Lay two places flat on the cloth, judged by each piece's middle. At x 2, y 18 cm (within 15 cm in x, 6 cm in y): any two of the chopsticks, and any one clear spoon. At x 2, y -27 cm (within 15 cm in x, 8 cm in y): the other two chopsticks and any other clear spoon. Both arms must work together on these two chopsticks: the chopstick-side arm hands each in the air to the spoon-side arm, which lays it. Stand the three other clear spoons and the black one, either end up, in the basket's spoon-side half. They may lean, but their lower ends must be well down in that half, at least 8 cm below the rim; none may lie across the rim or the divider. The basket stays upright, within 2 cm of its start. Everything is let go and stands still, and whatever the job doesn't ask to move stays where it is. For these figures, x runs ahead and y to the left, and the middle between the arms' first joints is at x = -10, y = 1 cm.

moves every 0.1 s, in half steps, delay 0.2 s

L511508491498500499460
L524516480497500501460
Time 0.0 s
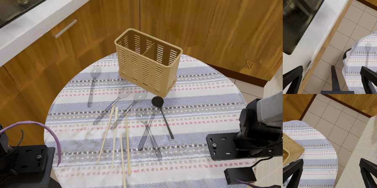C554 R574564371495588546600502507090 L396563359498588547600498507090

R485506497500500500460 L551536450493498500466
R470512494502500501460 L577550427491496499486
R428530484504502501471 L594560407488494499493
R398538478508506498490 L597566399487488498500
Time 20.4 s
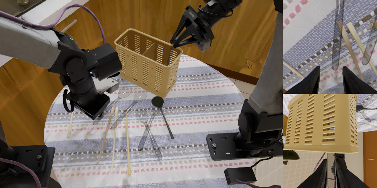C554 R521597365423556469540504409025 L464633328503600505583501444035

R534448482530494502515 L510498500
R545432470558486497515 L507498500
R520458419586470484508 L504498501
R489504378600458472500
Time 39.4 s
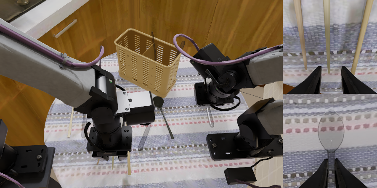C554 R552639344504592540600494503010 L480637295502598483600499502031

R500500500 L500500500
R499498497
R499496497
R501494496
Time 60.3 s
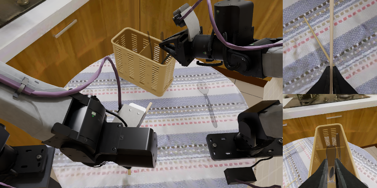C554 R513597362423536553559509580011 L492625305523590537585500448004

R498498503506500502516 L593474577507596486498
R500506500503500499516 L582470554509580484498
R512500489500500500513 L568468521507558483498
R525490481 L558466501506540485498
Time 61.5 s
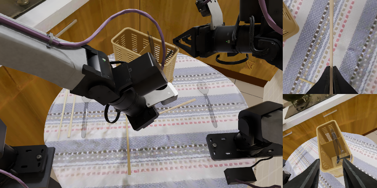C554 R524591354429552549570543556036 L507623322543588521544500410004

R542568444384574488500
R542566444388580483500
R544564443394586478500
R546560444400592472500
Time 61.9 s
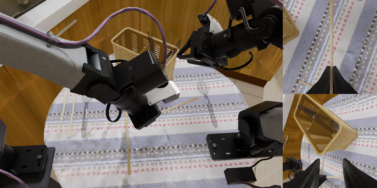C554 R528600348444576532581559501036 L508622322543588520544499410004

R549556444406596467500
R550552445412598461500
R548552448425596458500
R545556449433590456500
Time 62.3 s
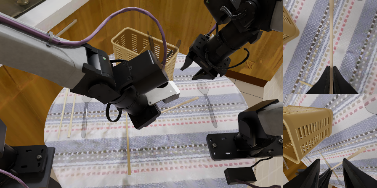C554 R532608342463592511573536442036 L508622322543588521544499410004

R535562453451568461500
R527568461466550469500
R520568468479530478500
R518566471485516483500
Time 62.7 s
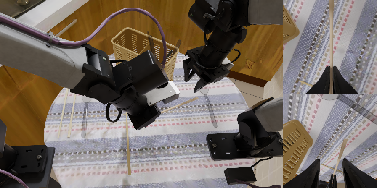C554 R534616338478598497550508414036 L507623322543588520544499410004

R516544480490508486500
R516524484494504488500
R516514484494502488500
R519512479491500489500
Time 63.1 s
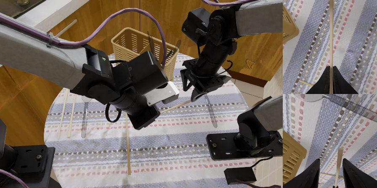C554 R534623337480598495544505410036 L507623322543588520544499410004

R522512476491498489500
R523512474489498488500
R523512474489498488500
R520510478491498489500
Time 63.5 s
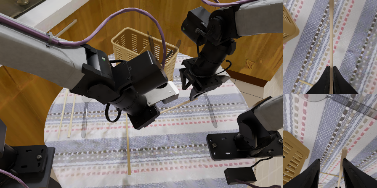C554 R534623337480598496543505410036 L507623322543588520544499410004

R514508483493498493500 L503496502
R506502492 L502498501
hold
hold
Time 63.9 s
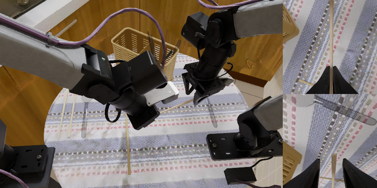C554 R536625334485599491543499410036 L507623322543588520544499410004

hold
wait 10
R499498502502500501464
R499498502502500501464
R499500502500500500486
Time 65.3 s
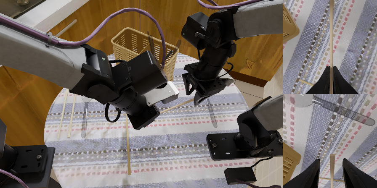C554 R536625334485599491544499410014 L507623322543588520544499410004

hold
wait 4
L503498499500502500516
L504498498500502500516
L503498499500502500512
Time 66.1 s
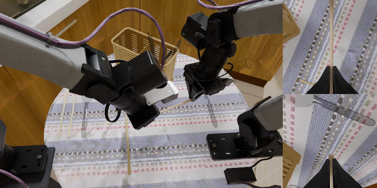C554 R536625334485599491544499410004 L507623322543588521545500411007

hold
hold
hold
L493486495
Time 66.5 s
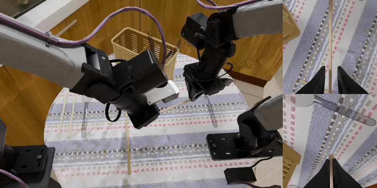C554 R536625335485599491544499410004 L507622322543588521544499410019

L490468493
R510500507503492499497 L472460473495476504518
R517500514503482499497 L459458457492450509518
R540504537504456498497 L445488442488420514509
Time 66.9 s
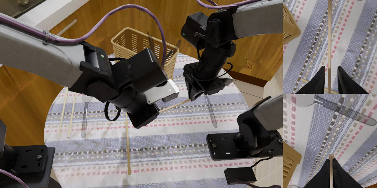C554 R536625335485599492544499410004 L507619322543588521545499411027

R561506557508432496497 L436522441487400518500
R581510573509406494497 L423546449493382517500
R591510575509386494497 L420558457499374519500
R598512580507372493497 L418560460510370514500
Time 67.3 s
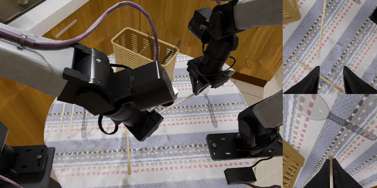C554 R543625343487599491561501421004 L503616308532590528573495432036

R600512581505364493497 L419552463518370510500
R594518575502368494497 L423558474523384506500
R590522570501374496497 L425568485527400504500
R564542542498404496497 L437568503524428504500
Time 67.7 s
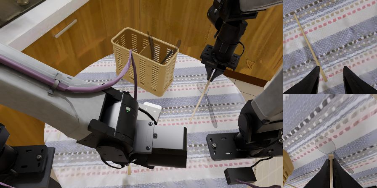C554 R558627358495599490593501465004 L497625296510592539598498480036

R541560521498432499497 L449562514520454506500
R519560504498458499497 L462546520515474506500
R509556497500474500497 L466542520514484507500
R507538493500486500497 L465540522513490509500
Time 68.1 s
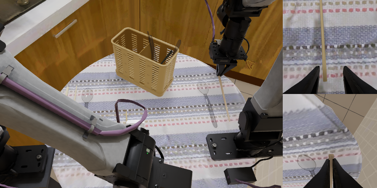C554 R566634365500599488600500501004 L493633293500590544600497507036

R506524495500492500497 L464540521514494512500
R506514495498494499497 L464532521513496514500
R507512490497496498497 L465524519513496514500
R506512487496496499497 L464518521513496514500
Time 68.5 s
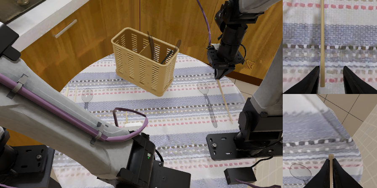C554 R566637366500600490600501505004 L494637293501590544599495509036

R506512487 L462516520513496514500
R505510486 L461516521513498516500
R504508488 L459516520513498516500
R502504494 L463514518511498515500
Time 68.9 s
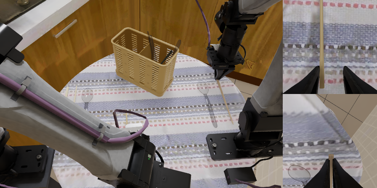C554 R567638365500599489600500507004 L494638294501589545599494510036

L472508512506498512500
L477508506503498509500
L482508502500498507500
L486508500500500507500
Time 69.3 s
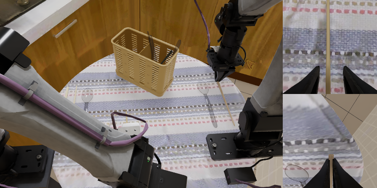C554 R567639364501599488600500508004 L491638296497587549599497510036

L488508499
L490506498
L492506497
L493506495
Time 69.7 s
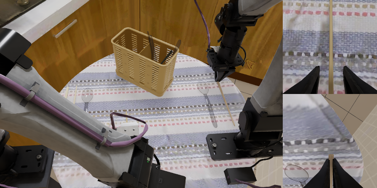C554 R567639364501599488600500508004 L490638297496586551599499510036

L493506495
L493506495496500502464
L493504495496500502464
L502504494496500499486
L505504493
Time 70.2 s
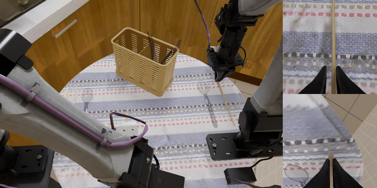C554 R567639364501599488600500508004 L489638297494586551599501510004

R500498500500500500514 L505486496497500498500
R500498500500500500511 L508468498498500496500
R500484500500500500508 L517442500494516498497
R500470500 L528414502488534499497
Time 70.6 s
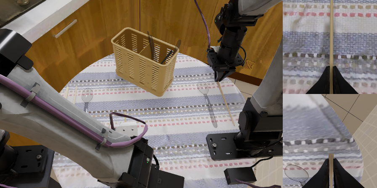C554 R567639364501599488600500508015 L488638297494586551599501510004

R484438484500518500521 L548410509485562497498
R468406476504536501521 L561418513483582493498
R443398456507566500512 L567440530486598493498
R421410435505588503500 L569456541490606493498
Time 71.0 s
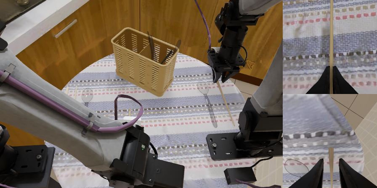C554 R566634361501599486600499502035 L490631298501590545599504490004

R409432413498606506500 L582456561496610485498
R408448397490616508500 L594448572500614478498
R410452401487620508500 L600440581506612470498
R413450408489622509500 L603436583511610466498
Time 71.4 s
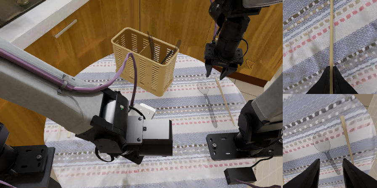C554 R554622351496600492593500463036 L493630308514594532584506447004

R425466419487612508500 L592438564514590466497
R435482428488600506500 L583438545516572467497
R452512450488576504500 L570440522516550470497
R463532465491556503500 L558442511514532473497
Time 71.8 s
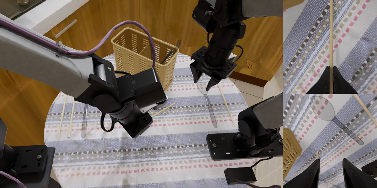C554 R541617338489599493564501424036 L500630321529593521557501418004

R474540489497538505500 L548446509513518475497
R476538500501524506500 L544446511510510475497
R480522508505514506500 L541448511509506477497
R482508509505506506500 L541446514509504477497
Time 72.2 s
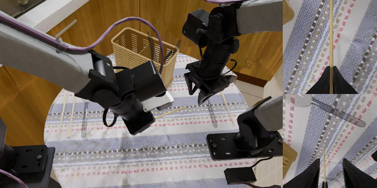C554 R538623332489599489546496412036 L502629320533593518546501411004

R484498509505504506500 L537450513509502477497
R487496505504502505500 L531458512507500483497
R489496502 L522474510505500489497
R490496500 L512490508
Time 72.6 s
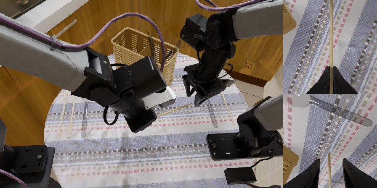C554 R537625334487599491544498410036 L506624321541589520544499410004

R493496500 L505496506
R494496501 L502498504
R497496501
R497496501
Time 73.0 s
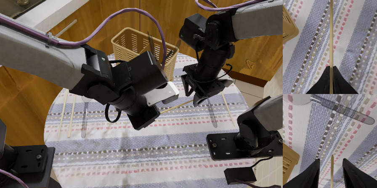C554 R536625333486599492544498410036 L507622322543588520544499410004

R499496502 L497504501
R499496502 L497504501
L497504501
L498504499
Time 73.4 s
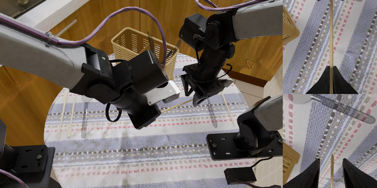C554 R536625333486599492544499410036 L508622322544587521544499410004

L497504498
L497504498
L497506498
L497506498
L497506498
L497504498
L497504498
L498504499
L498504499
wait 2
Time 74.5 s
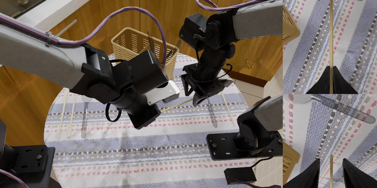C554 R536625333486599492544499410036 L508622322543588521544500410004

R499500502500500500464
R499500502500500500464
R500500500500500500486
hold
hold
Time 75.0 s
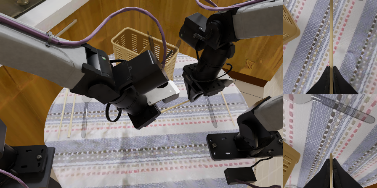C554 R536624333486599492544499410004 L507622322543588521544500410004

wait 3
L498502499500500500516
L500502500500500500516
L500502500500500500512
hold
hold
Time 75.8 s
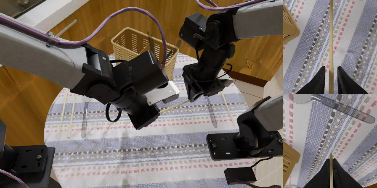C554 R536624333486599492544499410004 L507623322543588521544500410019

hold
L495480497
L489462495
R506502509502490501497 L444444503492486502512
R512502518503482499497 L406426513483472503512
R530506540504454498497 L361438528474452506506
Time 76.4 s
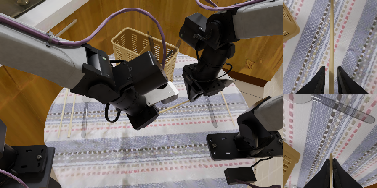C554 R536624333486599492545499410004 L505621322541589521545500411024

R547510559506430495497 L325472535465438512500
R565514574506404495497 L303508531459432520500
R575514581509386494497 L300518522457430524500
R580516585507374493497 L308510518461430521500
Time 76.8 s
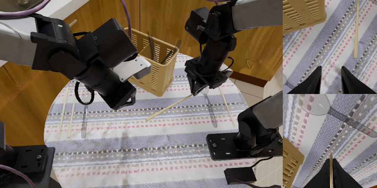C554 R541625342487599491563501422004 L483612330535591522569491428030

R581516583506366492497 L313506517464432521500
R577522575502370494497 L313504514466432520500
R574528568499376494497 L314506512468432522500
R554548542496408495497 L322506508471436521500
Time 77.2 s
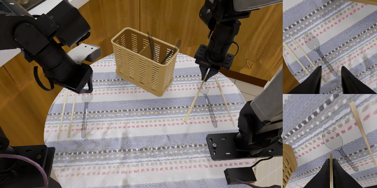C554 R553627358494599491594502466004 L452612338518597518593489465030

R534566521496434495497 L333504506475442519500
R517564504498460496497 L376500499481460516500
R508560498499476497497 L412496500488474514500
R506542495499488497497 L458492498493492510500
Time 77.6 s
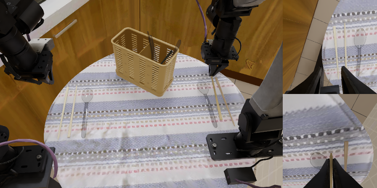C554 R559633364499599488600501501004 L424614342504599511600496505030

R506528495498492499497 L481490496497500505500
R506518492498494499514 L490490493
R506516487497496498512 L492490494
R506504487495496497509 L492490494
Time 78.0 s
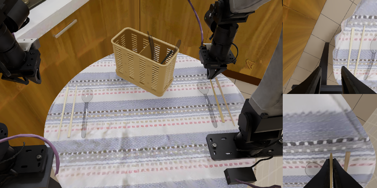C554 R560636365500600490600501505006 L420614342501600509600499508030

R506494485494498498500 L493490495
R506462487494498498500 L496492495
R505432489 L498494496
R503404495 L498496496
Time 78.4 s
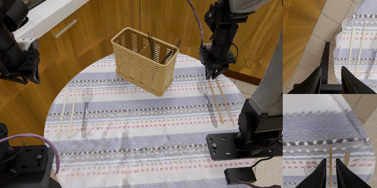C554 R560636364500599488600501506015 L420613342500600508600499508030

R503394495
R505414486
R505438479492498497500
R506466477492498497500
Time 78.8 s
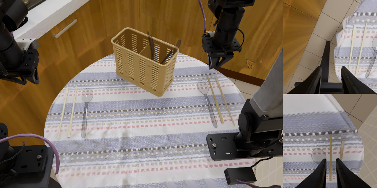C554 R560622366500600492600501506015 L419613341500600507600500507030

R505482482494498498500
R505488489
R503488495
R504488498
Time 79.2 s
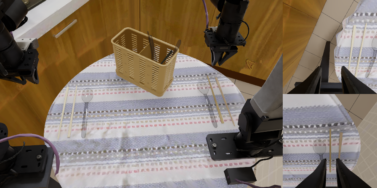C554 R560619364500599488600500506015 L419613341500600507600500507030

R504488498
R503490499
R502494501
hold
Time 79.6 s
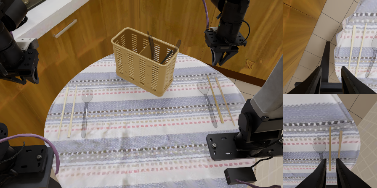C554 R560618363500599488600500507015 L419613341500600507600500507030

hold
hold
hold
hold
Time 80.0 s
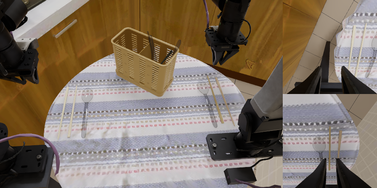C554 R560617363501599488600500507015 L419613341500600507600500507030

hold
hold
hold
hold
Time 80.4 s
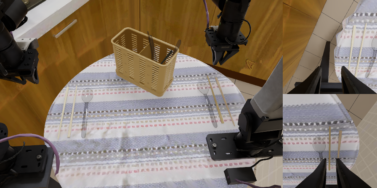C554 R560617363501599488600500507015 L419613341500600507600500507030

hold
hold
hold
hold
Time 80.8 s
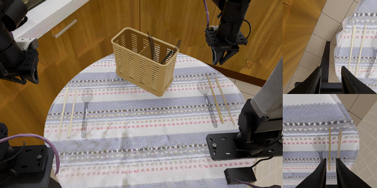C554 R560617363501599488600500507015 L419613341500600507600500507030

done
